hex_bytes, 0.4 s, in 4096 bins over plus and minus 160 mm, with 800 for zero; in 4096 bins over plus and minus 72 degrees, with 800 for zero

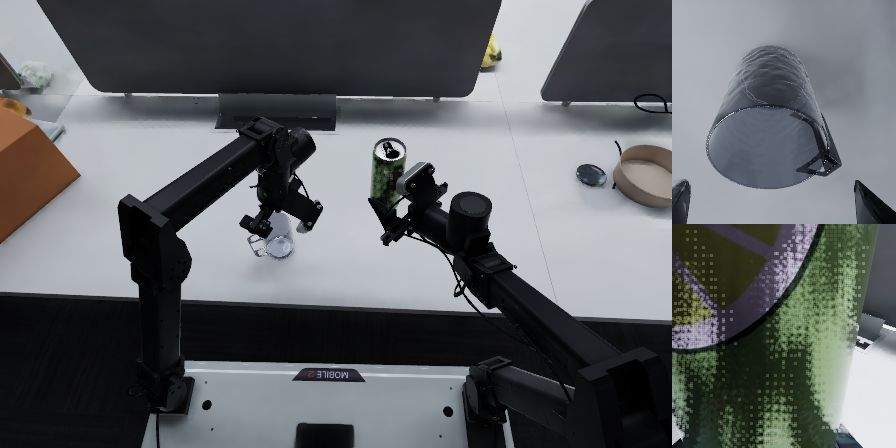R 78 597 464, -69 16 71, 72 2 69, 58. L -158 699 483, -18 98 5, -41 -3 -91, 88. Camera 833, -2 83 55, 100 3 0

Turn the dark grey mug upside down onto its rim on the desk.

80080080080080080079284D80A9D27FA7897F1000
